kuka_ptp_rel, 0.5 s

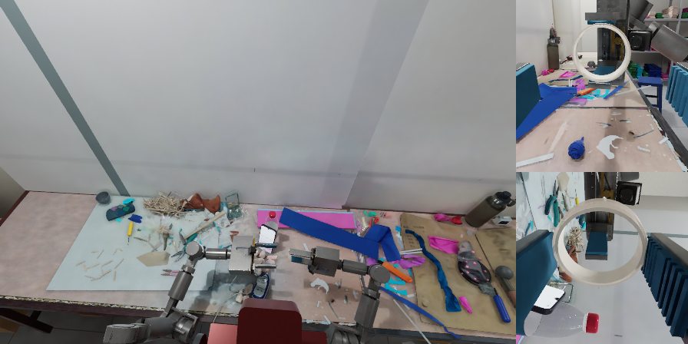R joints 130 -109 109 89 60 -102 30, 396 -92 239, 18 98 -9, 1 9 100, 49. L joints -106 -99 106 -86 -87 73 76, 395 -16 228, 0 -100 8, -100 0 1, 74. Camera -57 12 1205, 67 5 -74, 7 -100 0

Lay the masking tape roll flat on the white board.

R: PTP_REL {A1 -0.04, A2 0.06, A3 -0.09, A4 -0.01, A5 0.08, A6 0.08, A7 0.05}
R: GRIP(42.9)
L: PTP_REL {A1 -1.01, A2 -2.73, A3 5.01, A4 1.94, A5 1.83, A6 -5.39, A7 -0.04}
L: GRIP(64.2)
